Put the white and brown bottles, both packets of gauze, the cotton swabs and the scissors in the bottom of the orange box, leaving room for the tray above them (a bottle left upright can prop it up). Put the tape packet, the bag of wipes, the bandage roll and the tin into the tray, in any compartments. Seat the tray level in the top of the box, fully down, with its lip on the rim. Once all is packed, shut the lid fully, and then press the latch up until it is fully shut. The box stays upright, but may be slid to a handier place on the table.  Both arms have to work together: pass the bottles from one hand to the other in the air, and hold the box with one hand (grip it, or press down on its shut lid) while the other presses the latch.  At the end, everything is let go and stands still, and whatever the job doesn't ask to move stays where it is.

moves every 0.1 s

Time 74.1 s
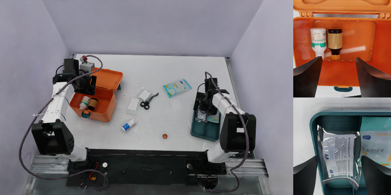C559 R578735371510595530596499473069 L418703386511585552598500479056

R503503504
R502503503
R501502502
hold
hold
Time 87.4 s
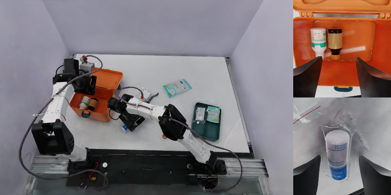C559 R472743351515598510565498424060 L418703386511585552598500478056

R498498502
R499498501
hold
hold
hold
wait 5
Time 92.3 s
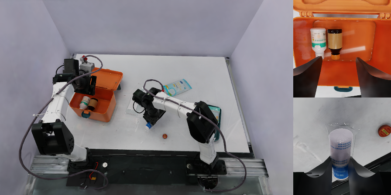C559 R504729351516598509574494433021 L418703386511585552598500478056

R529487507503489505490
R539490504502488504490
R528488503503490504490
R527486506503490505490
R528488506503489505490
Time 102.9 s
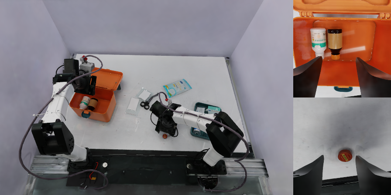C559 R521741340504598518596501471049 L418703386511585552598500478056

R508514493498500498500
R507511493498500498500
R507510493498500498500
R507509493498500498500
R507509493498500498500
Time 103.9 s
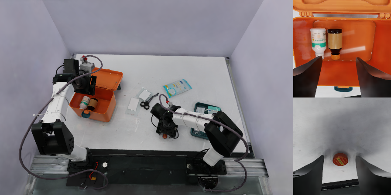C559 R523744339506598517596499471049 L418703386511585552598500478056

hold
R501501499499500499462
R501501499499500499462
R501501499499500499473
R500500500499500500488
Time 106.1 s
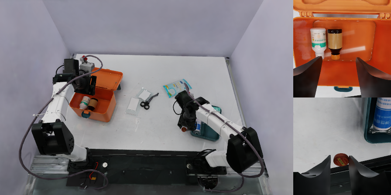C559 R547728343508598517594498466025 L418703386511585552598500478056

R545489500498492501490
R545490499498492501490
R544492500498491502490
R544494500499491502490
R543496500499491502490
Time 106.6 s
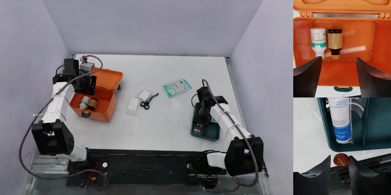C559 R566726345508598515593497464025 L418703386511585552598500478056

R542499501500491502490
R542501504501491502490
R542503506501491502490
R539511509502490502490
R535516510502490502490
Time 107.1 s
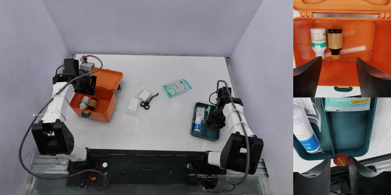C559 R586728344508599512593497465025 L418703386511585552598500478056

R525515511503491502490
R514517510504492502490
R505518509504493502490
R501519508504494502490
R500513508504496502490
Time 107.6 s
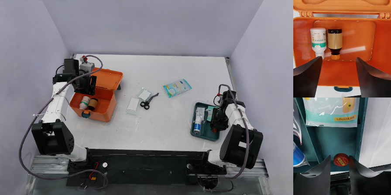C559 R591736344507599511595497469025 L418703386511585552598500478056

R501510509505496502490
R501508509505497502490
R500509508504497502490
R499509507504497502490
R499509506504497502490
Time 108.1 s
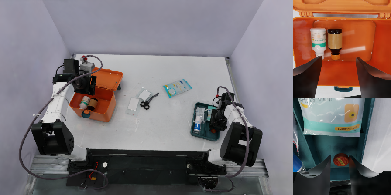C559 R591740345507599512595497470025 L418703386511585552598500478056

R500508506504498502490
R500507507503498502490
R500505507503498502490
R500502506503498502490
R500500505503498502490
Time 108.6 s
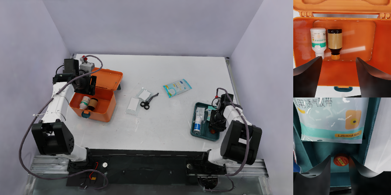C559 R591742345507599513595497470025 L418703386511585552598500478056

R499499505503498502490
R499499505503498502490
R499499505503498502490
R499499504502498501490
R500499503
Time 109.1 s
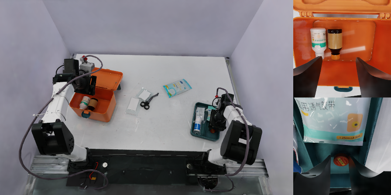C559 R591743346506599514596499471025 L418703386511585552598500478056

R499499501
hold
hold
hold
R501499500501500500514 L514499496499501500500
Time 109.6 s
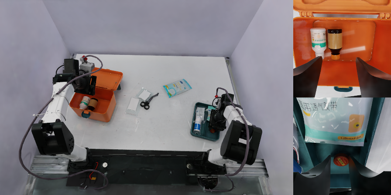C559 R591743346505599515596499472026 L418703386511585552598500478056

R501499500501500500512 L528497492498501501500
R500499500501500500510 L541496488497501502500
L533495487497499502500
R500484501 L529493486497497502500
R500469501 L528490485498495503500
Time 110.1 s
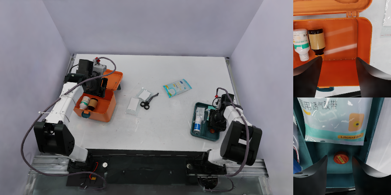C559 R591742346505599515596499472037 L432704383513587547596501473056

R500455501 L534488485498495503500
R501459503 L529487488500496502500
R495467503499497502540 L527486489500495502500
R488478502497493503540 L527488489499495503500
R484479505497490504539 L534488488498495503500
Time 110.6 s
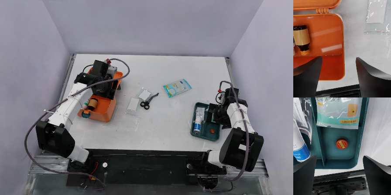C559 R590730348505598518597500474076 L446700378512588546596502472056

R486482507498491504512 L529491490498496503500
R483487511499488504508 L526505493496495504500
R480492513499486505500 L524516496495494505500
R476494516500483506500 L529521498495495505500
R475493519502482506500 L528528503496497504500
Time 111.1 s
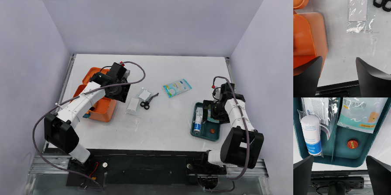C559 R585726352498598519599504487085 L459703375509591541596503471056

R476492520503483506500 L522532509497496504500
R475492522503483506500 L516535515499496503500
R481493518503487504500 L511529514500496503500
R481494519503486504500 L513532514500497503500
R480494519504486504500 L516534513500498503500
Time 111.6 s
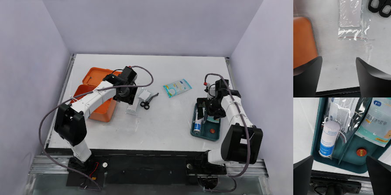C559 R578725357490597521599509505085 L466714377506593536596504472056

R477492524505484505500 L519540515499499503500
R481493521505487504500 L515534512499499503500
R480493522506486505500 L518530514499499503500
R479493523507486505500 L523526517500498503500
R475492526507483505500 L530526522500499503500
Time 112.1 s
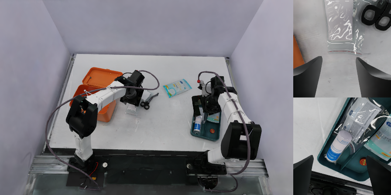C559 R571723362481595523596513523085 L475728381504595531595506470056

R479493524507486504500 L525519520
R475492527508484505500 L514509514502498501500
R471491530510481506500 L503499508503497501500
R464489536513477506500 L501495507504497501500
R460489538515475507500 L500495507504498501500
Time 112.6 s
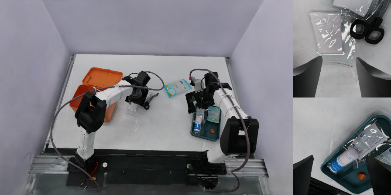C559 R563722370472592527589514544085 L480733383503595530595506470056

R460489538516474507500 L500495507503498501500
R460488539516475507500 L500496506503498501500
R470490532513481506500 L500496505503499501500
R471490530513483506500 L499499503
R473490527512484505500
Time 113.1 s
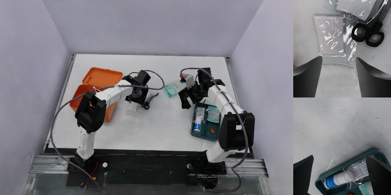C559 R553720379461586531575511565085 L479732385502594533596508472056

R471490527512484505500
R476490523510487504500
R478491521509489504500
R481492519509491504500
R480492519508491504500
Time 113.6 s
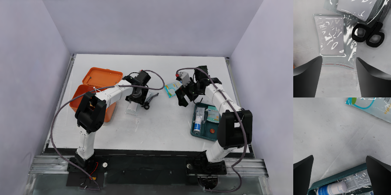C559 R548719384455583534566506575085 L479732385502594533596508472056

R481492518508491504500
R482493517507492504500
R482493517507492504500
R482492517507492504500
R482492516506493503500
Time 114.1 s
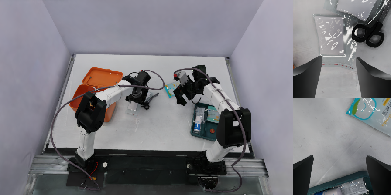C559 R545719387452580535561503579085 L480732385502594533596508472056

R485492514505494503500
R487493512504495503500
R489494510503496503500
R490495509503497503500
R490495509503497503500
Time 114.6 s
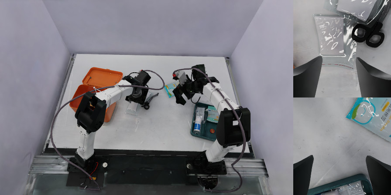C559 R544718388450579535559501581085 L480732385502594533596508472056

R490495509503498503500
R491495508502498502500
R493496505
R497498503
R500500500
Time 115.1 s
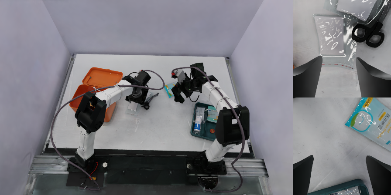C559 R541717390448577536557500582085 L480732385502594533596508472056

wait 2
L501508498
L502516497
L501516497
L500521494
L499521493
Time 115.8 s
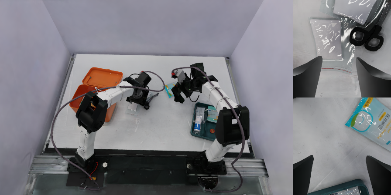C559 R541717390448577536557500582085 L481735385503594534595508471056

L499520493
L498516494
L498514495
L498513496
L497514495
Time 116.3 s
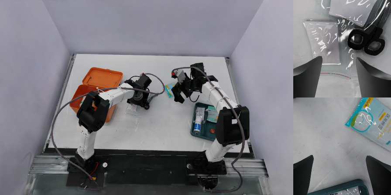C559 R541717390448577536557500582085 L481739385503594535595508470056

L497515494
L497515493
L497515494
L497512494
L496510494
